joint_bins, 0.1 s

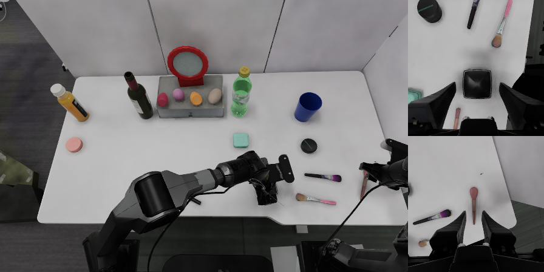R joints -36 91 -46 0 42 -12, 231 -476 69, 16 -7 -98, -42 -91 0, 32. L joints -62 127 -94 -4 43 21, 216 -147 40, 5 -31 -95, -99 -15 0, 92. Camera 0 9 854, 43 5 -90, 2 -100 -5

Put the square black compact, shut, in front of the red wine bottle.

128 128 128 128 128 128 82 128 129 129 128 127 128 239
